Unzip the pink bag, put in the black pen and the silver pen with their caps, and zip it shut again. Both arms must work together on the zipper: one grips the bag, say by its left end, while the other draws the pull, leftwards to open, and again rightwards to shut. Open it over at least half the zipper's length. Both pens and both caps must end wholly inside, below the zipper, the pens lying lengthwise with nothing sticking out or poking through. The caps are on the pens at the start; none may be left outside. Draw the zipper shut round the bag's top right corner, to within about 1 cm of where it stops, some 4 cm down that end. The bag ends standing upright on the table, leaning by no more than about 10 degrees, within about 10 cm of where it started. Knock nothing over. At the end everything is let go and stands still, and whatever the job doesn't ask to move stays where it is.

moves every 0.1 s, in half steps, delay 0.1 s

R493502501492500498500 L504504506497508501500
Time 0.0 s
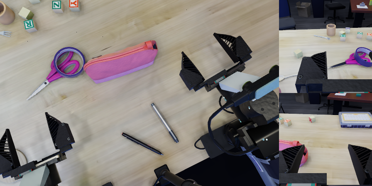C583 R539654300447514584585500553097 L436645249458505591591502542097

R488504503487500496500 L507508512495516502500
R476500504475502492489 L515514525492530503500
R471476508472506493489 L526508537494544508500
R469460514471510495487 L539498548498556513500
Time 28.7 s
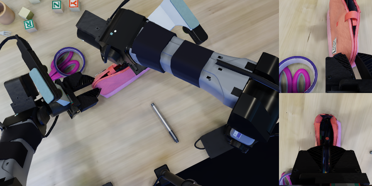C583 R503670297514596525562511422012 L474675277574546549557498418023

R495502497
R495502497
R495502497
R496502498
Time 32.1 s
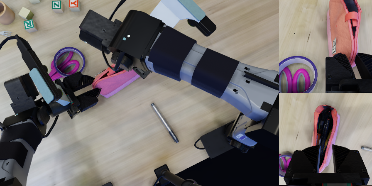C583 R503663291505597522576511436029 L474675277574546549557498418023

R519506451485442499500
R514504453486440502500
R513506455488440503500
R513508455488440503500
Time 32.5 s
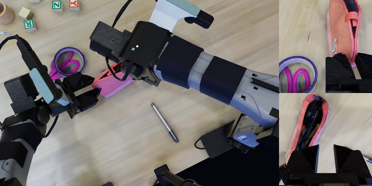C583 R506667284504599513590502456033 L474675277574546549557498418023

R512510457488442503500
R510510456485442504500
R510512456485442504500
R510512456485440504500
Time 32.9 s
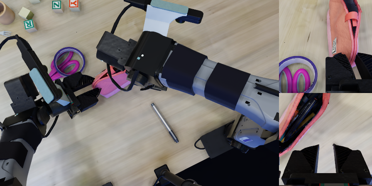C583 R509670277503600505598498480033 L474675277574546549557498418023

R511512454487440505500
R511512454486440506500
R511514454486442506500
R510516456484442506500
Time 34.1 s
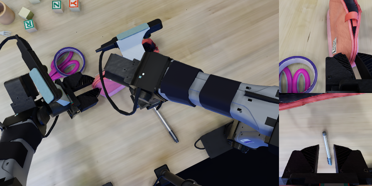C583 R513680263506599488590500544033 L474675277574546549557498418023

R508518484491476500500
R510520483492476498500
R510520483492478498500
R511516486494484499500
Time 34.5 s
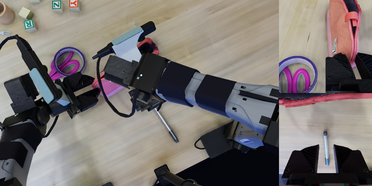C583 R513682262508599486585501552033 L474675277574546549557498418023

R511510487496488500500
R509506491496492500500
R509506491496494500500
R510506489496494498500
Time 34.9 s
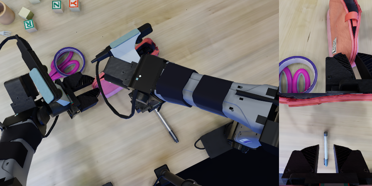C583 R513683261508599486583501555033 L474675277574546549557498418023

R511504492498494499500
R510504494
R507500495
R502498496
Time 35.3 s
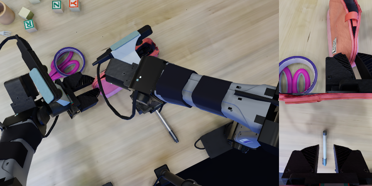C583 R515684260510598485582501557033 L474675277574546549557498418023

R498494499
R498494499
R497494501
R497494501
R497494501
R499494502
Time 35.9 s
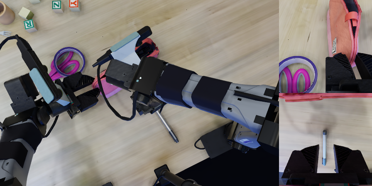C583 R515684260510598484582501557033 L474675277574546549557498418023

R499496502
hold
hold
hold
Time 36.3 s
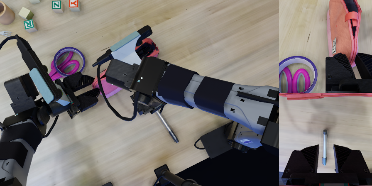C583 R514683260509598485582502558033 L474675277574546549557498418023

R501514498498502499500
R500524496
R501524494498504499500
R500528496
R498530495
R498532495
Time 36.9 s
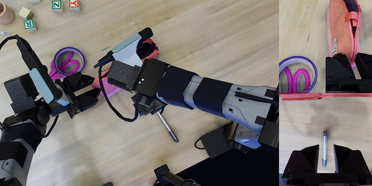C583 R515686260508598485582502557033 L474675277574546549557498418023

R498532495499506497500
R497530496499506497500
R499532497499506497500
R502534496498504495500
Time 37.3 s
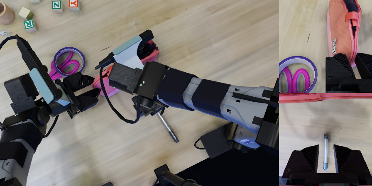C583 R514688259506599485582503557033 L474675277574546549557498418023

R502532496498504495500
R502528496498504495500
R504522497498504495500
R504518497498504495500
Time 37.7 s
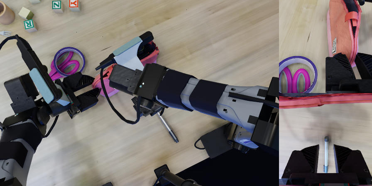C583 R514690259506599485582503557033 L474675277574546549557497418023

R504518497498504495500
R505518498496504494500
R505514498498502495500
R504508497
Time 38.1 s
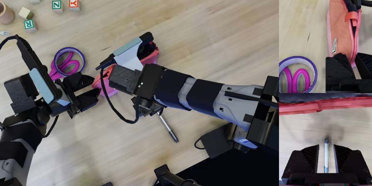C583 R514692259507599485583503556033 L474675277574546549557497418023

hold
hold
hold
hold
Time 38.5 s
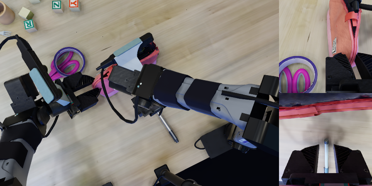C583 R515692259508598484583502555033 L474675277574546549557497418023

R502504501
R502508501
R502506501
R500504500
R500504500
R500504500
R500504500
R500504500
R500504500
R500504500
R500504500500500500467
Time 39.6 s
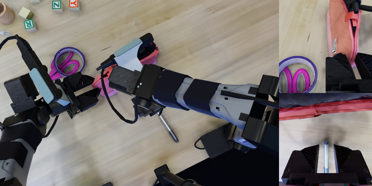C583 R515693259508598484583502555033 L474675277574546549557497418022

R500504500500500500467
R502504501500500500487
R502504501500500500491
R502504501500500500491
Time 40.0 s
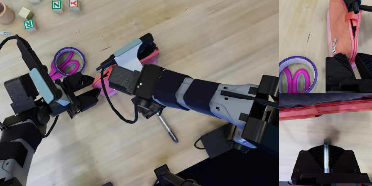C583 R514693258508598484583503555010 L474675277574546549557497418022

R502504501501500498491
R504488502
R503472504
R506442512503506499491
R508412520504514500491
R509396533510528503491
R516394541515540505491
R528406549517548502491
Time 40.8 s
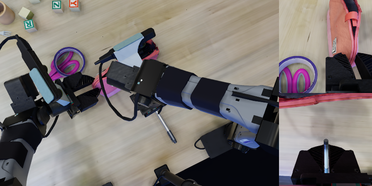C583 R513686259507599484585503552010 L474675277574546549557497418022

R535416552519552498491
R535422557519552498491
R535422561522554500491
R536422564522554500491
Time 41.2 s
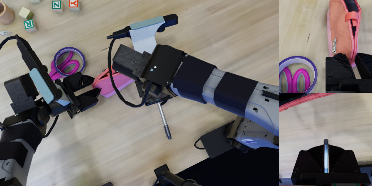C583 R515676267501599489596502527010 L474675277574546549557497418022

R535424566524554501491
R534426567524554501491
R537428567524554501491
R538428569526554501491
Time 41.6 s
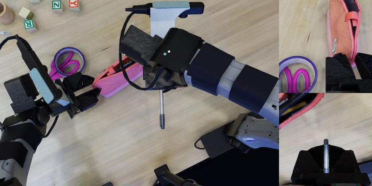C583 R517669275499600497600501501010 L474675277574546549557497418022

R538428569526554501491
R539430570526554501491
R539430570526554501491
R541434571526554501491
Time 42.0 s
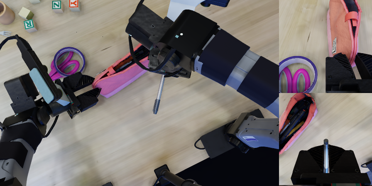C583 R519663285498600505597503476010 L474675277574546549557497418022

R542436569527554500491
R541442571525554499491
R541444571525556499491
R543452572523556498491
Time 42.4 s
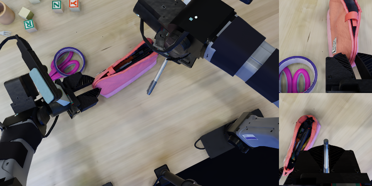C583 R522657295498599515587509452010 L474675277574546549557497418022

R544458570522554495491
R538464554518540495491
R535468548516534494491
R534470545516532494491
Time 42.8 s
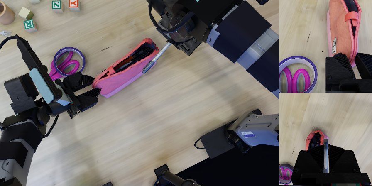C583 R524654303501598522574514434010 L474675277574546549557497418022

R532472544516530494491
R533472542514528494491
R529472536513520495491
R526474533513516495491
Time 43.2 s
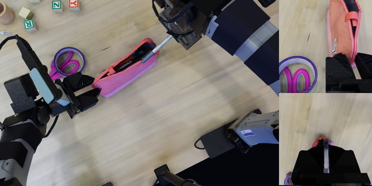C583 R526654308504597524565516426010 L474675277574546549557497418022

R527478531512514494491
R525480532512514494491
R525482536512514494491
R521480535512512497491
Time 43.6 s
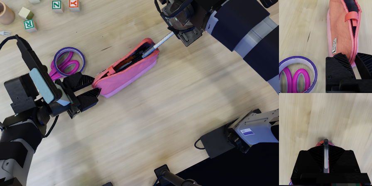C583 R527655310506597524562515423010 L474675277574546549557497418022

R517476533514510498491
R515472529514506498491
R513474528514506498491
R513474528514504498491
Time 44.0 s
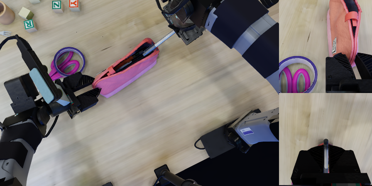C583 R528655311507597524560515421010 L474675277574546549557497418022

R513474528512504497491
R510476525512504499491
R506482516509502500491
R505492504
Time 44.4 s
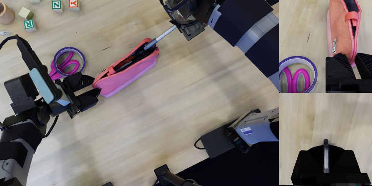C583 R529653314508596528558518421010 L474675277574546549557497418022

R502496501
hold
hold
hold
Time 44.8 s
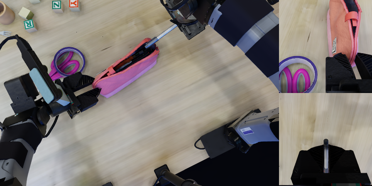C583 R530652315509595529558519421010 L474675277574546549557497418022

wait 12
R496508498496498498491
R493516497495498496491
R485530495490496493491
R478544494487494489491
R468556489486494489491
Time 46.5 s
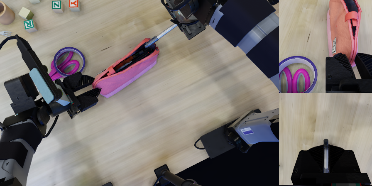C583 R530652315509595530558519421010 L474675277574546549557497418022

R458562482486492489491
R445560471491494491491
R440560462494498495491
R441564456494502495491
